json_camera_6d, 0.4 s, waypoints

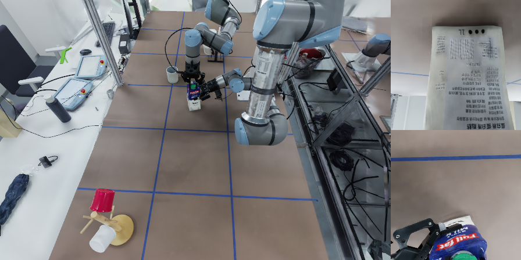R -13 -267 1202, 0 58 81, -100 -7 5, 34. L -19 -227 1284, -91 36 19, 21 81 -54, 82. Camera 1028, 0 -58 -81
{"right": {"position": [-0.013, -0.267, 1.202], "rotation": [-0.092, 0.811, -0.578, -0.996, -0.074, 0.054], "gripper": 0.034}, "left": {"position": [-0.019, -0.227, 1.284], "rotation": [0.357, 0.455, 0.816, 0.209, 0.812, -0.544], "gripper": 0.082}}

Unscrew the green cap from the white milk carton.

{"right": {"position": [-0.011, -0.267, 1.201], "rotation": [0.459, 0.723, -0.516, -0.889, 0.373, -0.266], "gripper": 0.000}, "left": {"position": [-0.018, -0.226, 1.284], "rotation": [0.357, 0.455, 0.816, 0.207, 0.813, -0.544], "gripper": 0.082}}
